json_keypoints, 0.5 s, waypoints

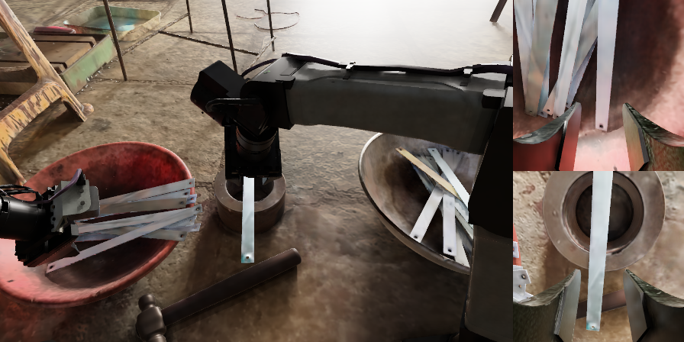R 308 5 154, 52 5 -85, -3 -100 -7, 44. L 230 333 119, 34 -43 -84, -94 -26 -24, 44. Camera -86 20 576, 70 -5 -72, -10 -99 -3
{"right": {"points": [245.1, -0.7, 256.4, 308.6, 36.7, 156.4, 307.0, -27.3, 152.0]}, "left": {"points": [190.0, 385.3, 219.5, 200.6, 325.0, 111.5, 260.1, 341.4, 126.9]}}

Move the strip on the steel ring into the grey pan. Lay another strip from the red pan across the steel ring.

{"right": {"points": [292.2, 18.5, 197.1, 349.3, 46.4, 90.1, 344.0, -18.9, 90.4]}, "left": {"points": [236.5, 375.3, 167.2, 212.2, 308.0, 65.7, 275.5, 318.1, 64.1]}}
